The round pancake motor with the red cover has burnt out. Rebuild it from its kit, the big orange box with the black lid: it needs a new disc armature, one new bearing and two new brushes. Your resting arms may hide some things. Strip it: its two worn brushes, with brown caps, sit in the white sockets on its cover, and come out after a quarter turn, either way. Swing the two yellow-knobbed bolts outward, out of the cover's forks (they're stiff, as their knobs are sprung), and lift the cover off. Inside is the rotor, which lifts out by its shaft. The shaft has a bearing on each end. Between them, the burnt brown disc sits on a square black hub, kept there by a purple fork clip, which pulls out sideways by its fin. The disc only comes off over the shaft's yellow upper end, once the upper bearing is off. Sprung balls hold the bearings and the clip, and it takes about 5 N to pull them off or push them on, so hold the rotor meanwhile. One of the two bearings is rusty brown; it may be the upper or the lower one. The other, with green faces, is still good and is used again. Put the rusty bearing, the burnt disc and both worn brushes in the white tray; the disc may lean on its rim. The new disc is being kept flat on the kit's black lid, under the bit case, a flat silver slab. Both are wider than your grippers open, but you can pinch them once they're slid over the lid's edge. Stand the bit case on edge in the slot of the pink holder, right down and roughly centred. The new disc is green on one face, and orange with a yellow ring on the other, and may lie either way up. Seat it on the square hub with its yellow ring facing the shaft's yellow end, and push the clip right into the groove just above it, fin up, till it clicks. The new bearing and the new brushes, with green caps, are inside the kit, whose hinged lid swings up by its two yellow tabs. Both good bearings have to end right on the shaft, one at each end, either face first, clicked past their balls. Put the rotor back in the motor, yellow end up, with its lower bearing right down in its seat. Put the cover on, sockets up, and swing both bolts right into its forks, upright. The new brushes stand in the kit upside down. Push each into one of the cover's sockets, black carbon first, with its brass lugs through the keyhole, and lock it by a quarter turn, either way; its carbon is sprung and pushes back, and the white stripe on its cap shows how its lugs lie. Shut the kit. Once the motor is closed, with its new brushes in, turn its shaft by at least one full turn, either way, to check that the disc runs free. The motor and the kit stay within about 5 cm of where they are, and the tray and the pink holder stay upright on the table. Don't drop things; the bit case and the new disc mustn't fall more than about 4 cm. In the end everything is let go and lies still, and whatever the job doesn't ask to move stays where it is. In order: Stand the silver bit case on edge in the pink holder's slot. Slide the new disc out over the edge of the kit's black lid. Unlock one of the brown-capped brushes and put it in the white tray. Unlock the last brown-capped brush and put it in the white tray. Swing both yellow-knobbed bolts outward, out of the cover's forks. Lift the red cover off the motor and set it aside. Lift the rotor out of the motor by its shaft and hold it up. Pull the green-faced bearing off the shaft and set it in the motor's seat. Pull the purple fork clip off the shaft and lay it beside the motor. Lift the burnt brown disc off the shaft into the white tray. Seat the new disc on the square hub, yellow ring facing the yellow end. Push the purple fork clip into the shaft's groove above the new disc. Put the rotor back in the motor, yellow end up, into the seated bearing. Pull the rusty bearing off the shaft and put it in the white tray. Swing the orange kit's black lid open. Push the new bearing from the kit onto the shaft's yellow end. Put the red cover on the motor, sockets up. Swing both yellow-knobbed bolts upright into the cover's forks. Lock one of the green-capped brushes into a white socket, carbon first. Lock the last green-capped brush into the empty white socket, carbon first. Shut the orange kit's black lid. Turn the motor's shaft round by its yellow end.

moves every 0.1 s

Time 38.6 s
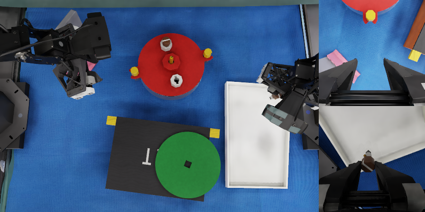C579 R576678297497600503411496546019 L463657303535593509526500403041

R506506498499500497490
R506506498499500497490
R506506498499500497490
R504505499
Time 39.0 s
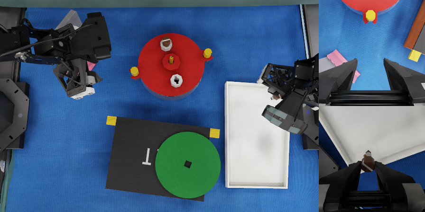C579 R577679297499600502411498546019 L463657303535593510526500403041

R503503499
R502501499
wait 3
R500502500
R499504500
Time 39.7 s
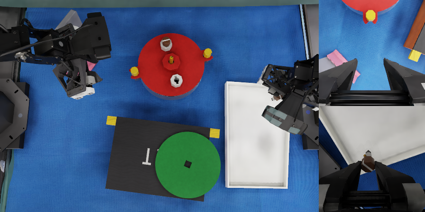C579 R577680296500600502411499546019 L463657303535593510526500403041

R499506500
R499508500
R500506500
R500506500
